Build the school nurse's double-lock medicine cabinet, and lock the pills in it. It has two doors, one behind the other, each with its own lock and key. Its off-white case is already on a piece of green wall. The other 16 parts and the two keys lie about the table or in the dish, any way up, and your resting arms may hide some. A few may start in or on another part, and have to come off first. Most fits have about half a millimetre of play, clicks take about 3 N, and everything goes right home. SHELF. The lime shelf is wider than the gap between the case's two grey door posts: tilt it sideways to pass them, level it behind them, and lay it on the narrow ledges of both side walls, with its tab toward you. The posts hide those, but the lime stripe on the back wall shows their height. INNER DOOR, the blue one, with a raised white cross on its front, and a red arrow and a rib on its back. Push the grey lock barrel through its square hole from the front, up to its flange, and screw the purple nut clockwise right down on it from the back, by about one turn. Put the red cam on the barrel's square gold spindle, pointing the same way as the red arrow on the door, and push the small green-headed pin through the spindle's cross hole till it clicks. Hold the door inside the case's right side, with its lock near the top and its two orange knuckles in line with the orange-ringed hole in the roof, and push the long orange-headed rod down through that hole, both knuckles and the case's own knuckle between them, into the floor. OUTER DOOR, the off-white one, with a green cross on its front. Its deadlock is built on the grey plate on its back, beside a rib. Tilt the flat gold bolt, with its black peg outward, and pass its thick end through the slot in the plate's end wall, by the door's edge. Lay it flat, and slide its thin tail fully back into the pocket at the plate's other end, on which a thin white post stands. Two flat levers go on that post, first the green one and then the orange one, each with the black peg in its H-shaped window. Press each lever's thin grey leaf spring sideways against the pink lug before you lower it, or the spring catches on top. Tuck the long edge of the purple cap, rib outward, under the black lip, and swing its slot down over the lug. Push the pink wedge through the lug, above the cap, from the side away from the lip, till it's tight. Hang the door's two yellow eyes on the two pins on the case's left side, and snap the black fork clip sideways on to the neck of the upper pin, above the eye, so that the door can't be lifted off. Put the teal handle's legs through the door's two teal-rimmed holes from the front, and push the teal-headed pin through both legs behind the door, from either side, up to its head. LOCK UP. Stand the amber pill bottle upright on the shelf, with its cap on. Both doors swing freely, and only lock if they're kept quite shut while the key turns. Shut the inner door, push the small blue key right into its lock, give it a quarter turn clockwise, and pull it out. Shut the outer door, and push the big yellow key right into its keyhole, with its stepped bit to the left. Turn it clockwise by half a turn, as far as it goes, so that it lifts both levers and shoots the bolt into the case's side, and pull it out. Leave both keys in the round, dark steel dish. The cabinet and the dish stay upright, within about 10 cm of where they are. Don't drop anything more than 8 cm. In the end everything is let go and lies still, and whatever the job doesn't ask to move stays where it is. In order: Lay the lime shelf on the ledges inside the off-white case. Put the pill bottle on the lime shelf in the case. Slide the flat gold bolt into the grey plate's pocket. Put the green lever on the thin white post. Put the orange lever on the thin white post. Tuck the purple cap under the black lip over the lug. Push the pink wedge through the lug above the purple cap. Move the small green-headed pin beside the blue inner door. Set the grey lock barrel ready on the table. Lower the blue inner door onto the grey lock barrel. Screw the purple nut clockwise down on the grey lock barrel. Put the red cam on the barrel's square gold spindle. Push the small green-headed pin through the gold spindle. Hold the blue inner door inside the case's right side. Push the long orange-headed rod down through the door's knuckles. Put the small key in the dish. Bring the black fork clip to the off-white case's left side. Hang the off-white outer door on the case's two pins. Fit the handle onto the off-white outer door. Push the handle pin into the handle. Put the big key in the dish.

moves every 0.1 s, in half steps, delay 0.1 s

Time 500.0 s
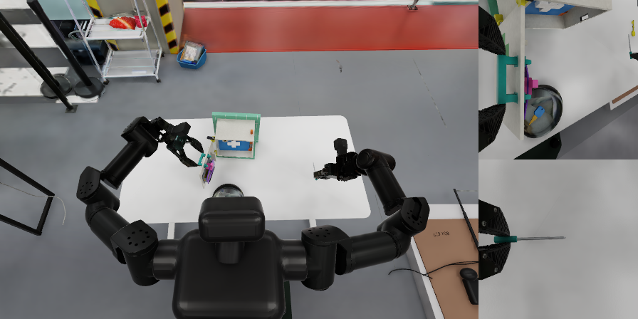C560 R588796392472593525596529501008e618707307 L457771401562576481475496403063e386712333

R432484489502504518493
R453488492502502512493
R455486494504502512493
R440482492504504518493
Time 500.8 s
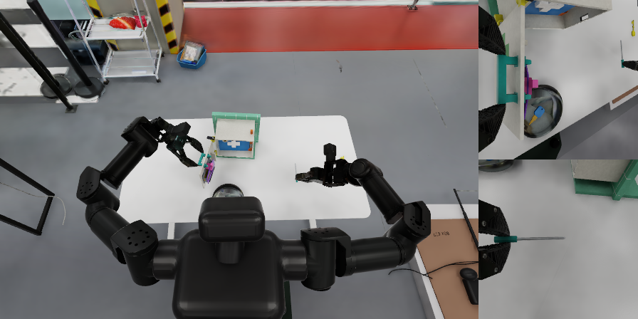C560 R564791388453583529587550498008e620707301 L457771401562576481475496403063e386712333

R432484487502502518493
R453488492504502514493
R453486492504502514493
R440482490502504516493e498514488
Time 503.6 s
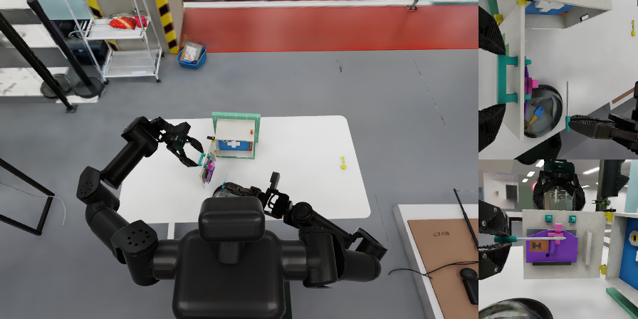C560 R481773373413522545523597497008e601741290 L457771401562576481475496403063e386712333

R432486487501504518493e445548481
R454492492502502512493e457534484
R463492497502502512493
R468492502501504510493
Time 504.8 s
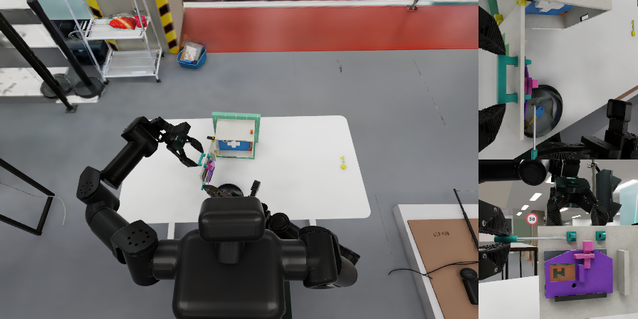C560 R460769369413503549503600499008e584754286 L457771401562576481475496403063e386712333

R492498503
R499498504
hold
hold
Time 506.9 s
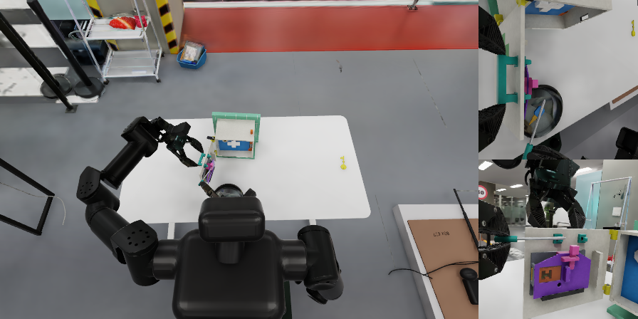C560 R457767373434514574516599496008e569759273 L457771401562576481475496403063e386712333

R505512507503500522493
R505510507505502522493
R503510506501502508493
R501508506
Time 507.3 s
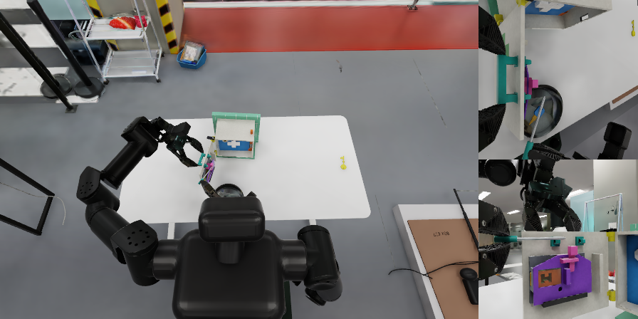C560 R458768374434502575502600499008e568759272 L457771401562576481475496403063e386712333

R501498506498500488493e510500517
R501496506495500478493e511500523
R499490504495498477493
R498490502497498478493
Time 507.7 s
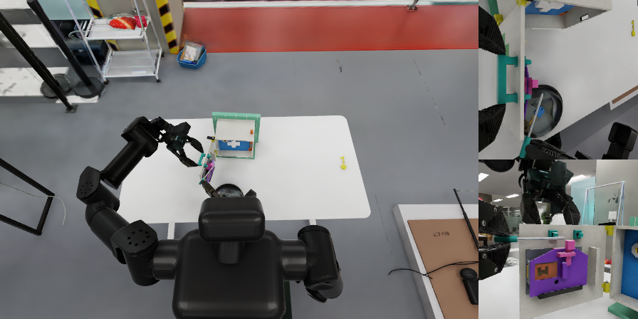C560 R458769375435513575513599495008e569759275 L457771401562576481475496403063e386712333

R498492502497498478493
R498494502495500478493
R499490504497500478493
R496490503495498478493
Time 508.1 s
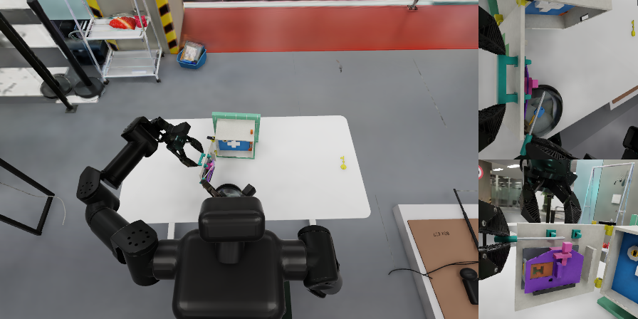C560 R458769376438527574530595491008e569760278 L457771401562576481475496403063e386712333

R496490503498498488493
R496490503
hold
hold
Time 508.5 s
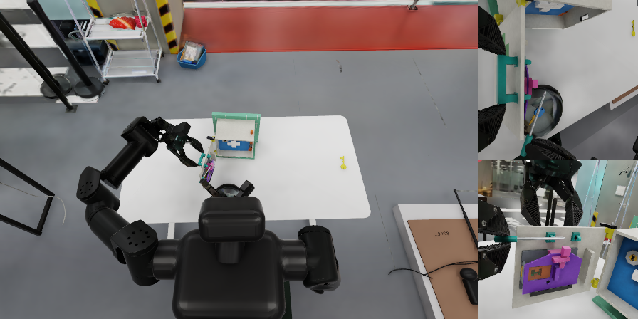C560 R458768377440533573537592490008e568760281 L457771401562576481475496403063e386712333

hold
R502500514500502498504
R508500527501502496500
R511500537
R511502537501504496500
R507502523
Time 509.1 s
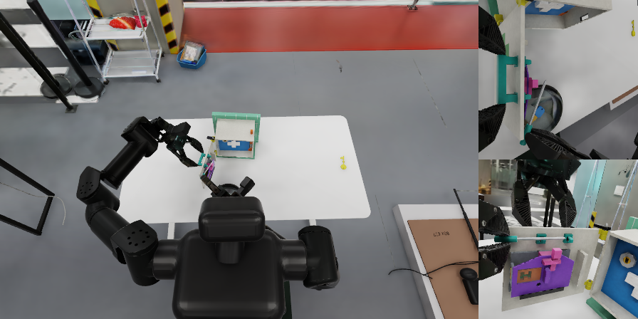C560 R459768381441533574539591490008e567760284 L457771401562576481475496403063e386712333

R504500514503502508500
R506502513504500518500e514496500
R508506511505500522500e516496496
R505508507505502522500
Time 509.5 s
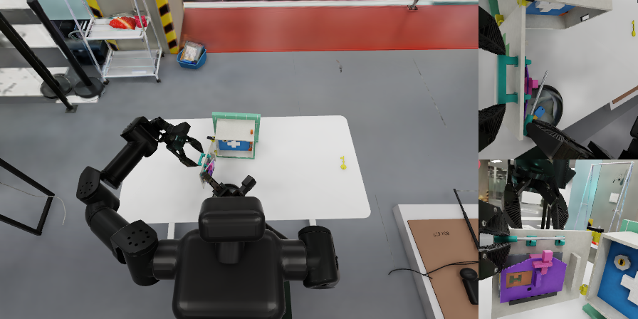C560 R460767385439526575531595493008e568760284 L457771401562576481475496403063e386712333

R505510505503502522500
R505510505503500522500
R507508509505502523500
R507510507505502522500
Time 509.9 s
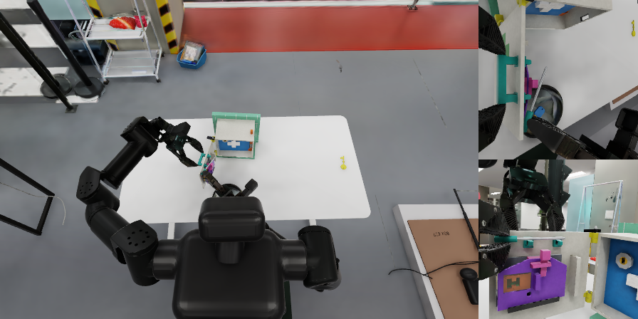C560 R460767386436511576514599497008e569760282 L457771401562576481475496403063e386712333

R505512507502500514500
R503508508501500508500
R503504510497500494500
R503502510495500480500
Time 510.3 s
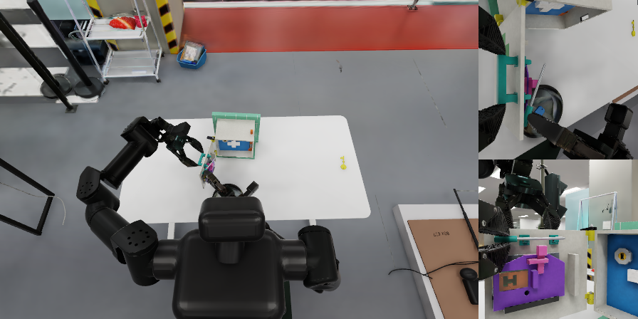C560 R461769387435505576506600498008e568760282 L457771401562576481475496403063e386712333

R504490512497500476500
R501492510495500477500
R501490510495500478500
R501488510497500478500e505496536
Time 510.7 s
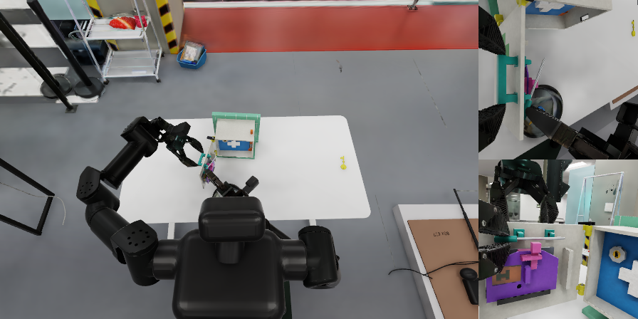C560 R462770389438520576523597493008e569760285 L457771401562576481475496403063e386712333

R499488508500500488500e506496527
R501486506
R501488506
R501488506
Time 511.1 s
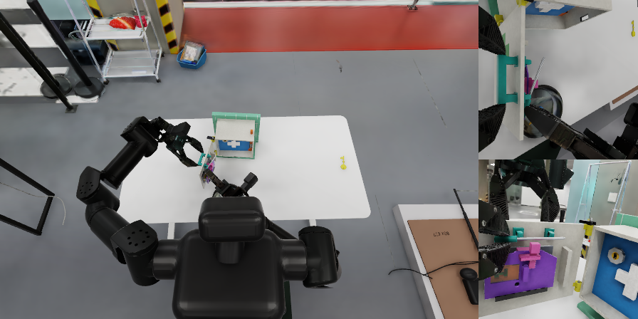C560 R461770389439527575531595491008e570759289 L457770402562576481475496403063e386712333

R501488506
R501488506
R501488506
R501488504
R501488504
R501488504
R501488504
R501488504
R501488504
R500494488
R498498472500500500500
R489500453499492506500
R486516443497484510500
R492520461497488506500
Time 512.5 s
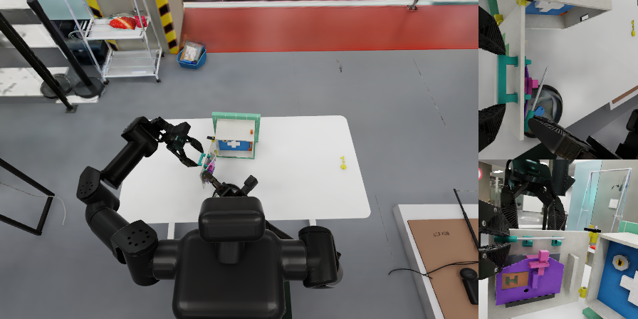C560 R460767384436522574527596495008e572759287 L457771401562576481475496403063e386712333

R493514467497490506500
R491508463499486510500
R493514463499486508500
R494514471497490506500
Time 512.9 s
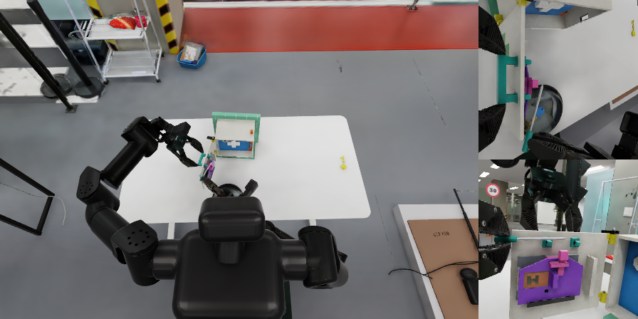C560 R459767378428516568520598498008e576757285 L457771401562576481475496403063e386712333

R497516480496494503500
R498516482497492505500
R495514480497488508500
R498516482499488508500
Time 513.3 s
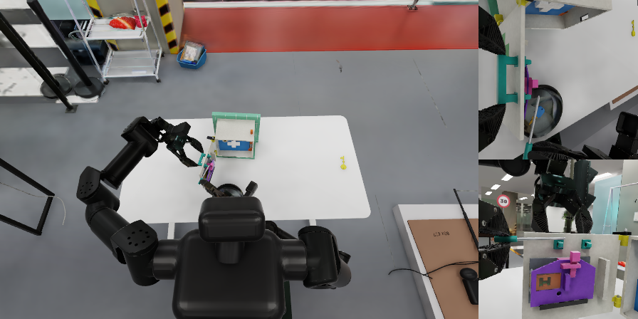C560 R457766374423511563514599499008e579756285 L457771401562576481475496403063e386712333

R498516484499488506500
R498518486497492505500
R499514494499486510500
R495514495501478518500
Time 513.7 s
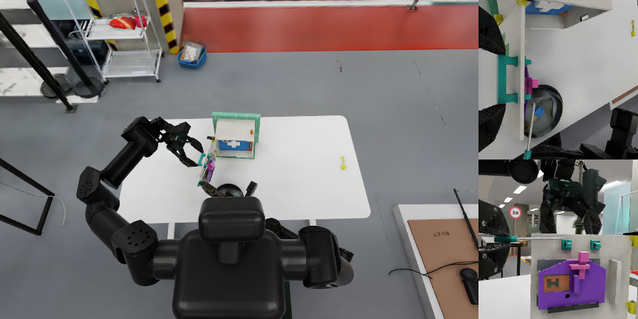C560 R456766371418504557506600501008e581755287 L457771401562576481475496403063e386712333

R503518504499486508500
R504520501
R501514496
R501516496
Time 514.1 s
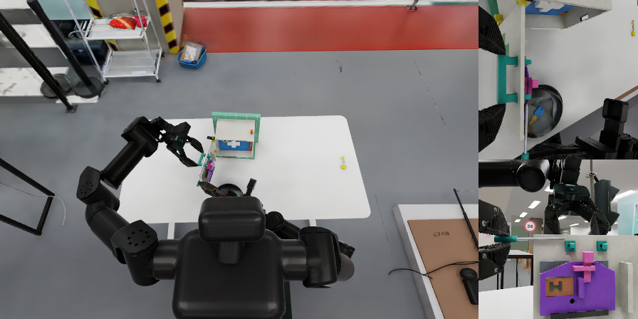C560 R456766372413498550499600503008e582754291 L457771401562576481475496403063e386712333

R501516496
R501516496
R501512496
R499508496
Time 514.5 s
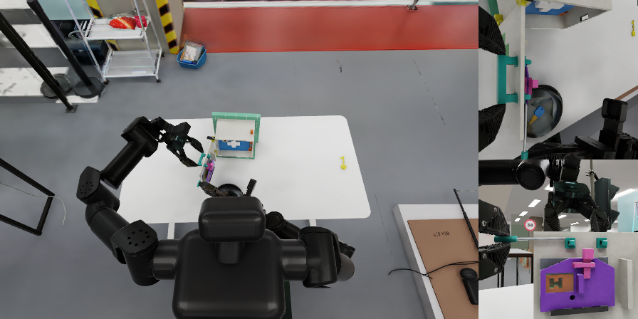C560 R456767372413499550500600502008e582754291 L457771401562576481475496403063e386712333

R500504498
hold
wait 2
R502504500
R504506501500498500500
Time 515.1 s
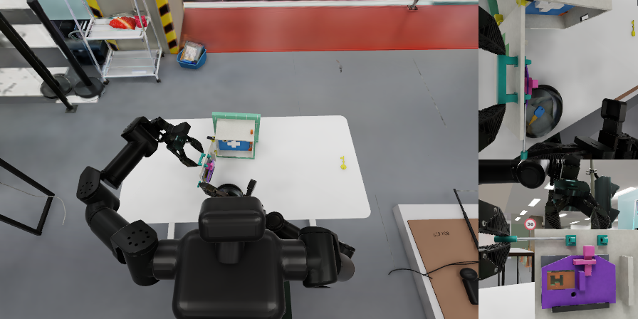C560 R456768371413500550500600501008e582754291 L457771401562576481475496403063e386712333

R505504507
R504498516
R504496518506500511500
R504496514507500523500
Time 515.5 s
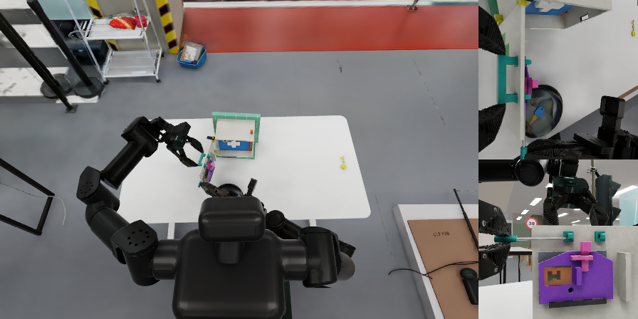C560 R457769373413498549499600502008e582754292 L457771401562576481475496403063e386712333

R502504512504500518500
R502502512504500514500
R502500512499500496500
R501500510495502480500
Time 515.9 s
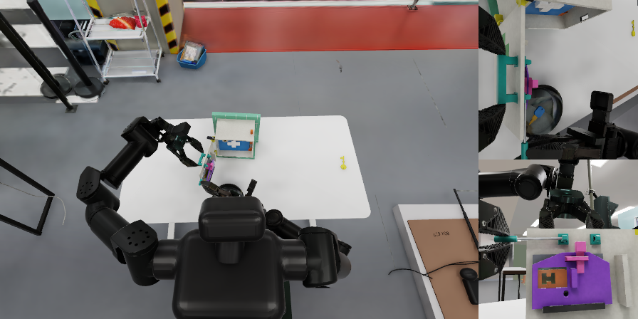C560 R457769374413488548488599504008e580755293 L457771401562576481475496403063e386712333

R503492510495502477500
R505492507495502477500
R505492509495500477500
R503492510495500477500
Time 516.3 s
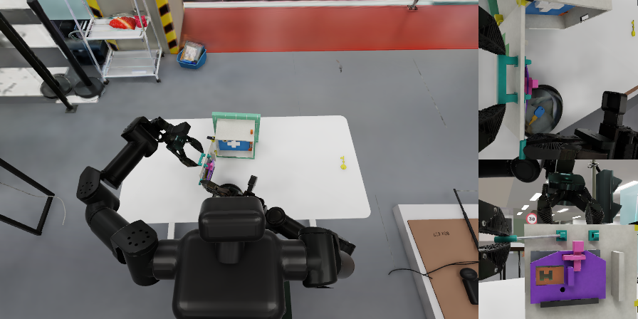C560 R457769375412505548506600499008e583753294 L457771401562576481475496403063e386712333

R503492510498502486500
R503492506
R503494504
R502496502
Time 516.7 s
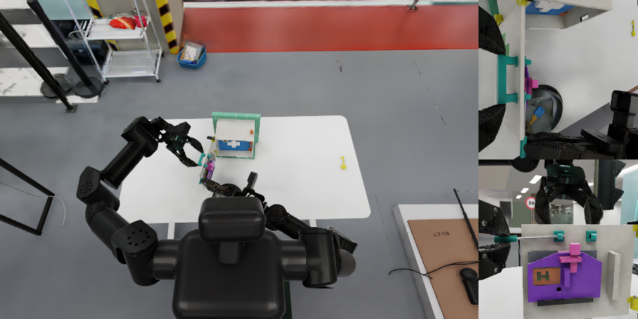C560 R457769376413514548514599497008e584753295 L457771401562576481475496403063e386712333

R501496504
R500496502
R500496502
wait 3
R504498516500500502500
R508498529501500504500
R511500539501500504500
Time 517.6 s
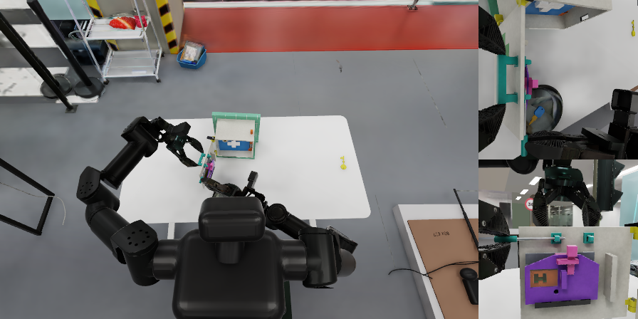C560 R458768378413513548513599498008e584752296 L457771401562576481475496403063e386712333

R511500539501500504500
R508500525
R504502516501502510500
R504500512505500520500
